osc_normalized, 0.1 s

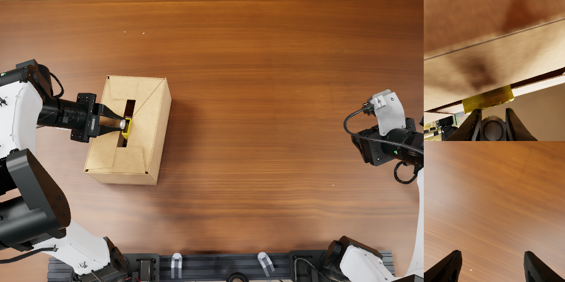R 269 -307 178, 46 18 -87, 35 -94 -1, 49. L 314 234 154, 8 -72 -69, 94 -18 29, 21. Camera 32 32 908, 30 -1 -95, -2 -100 0

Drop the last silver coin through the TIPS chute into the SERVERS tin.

[0.000, 0.000, 0.000, 0.000, 0.000, 0.000, -0.08, 0.000, 0.000, 0.000, -0.005, -0.001, 0.004, 0.81]
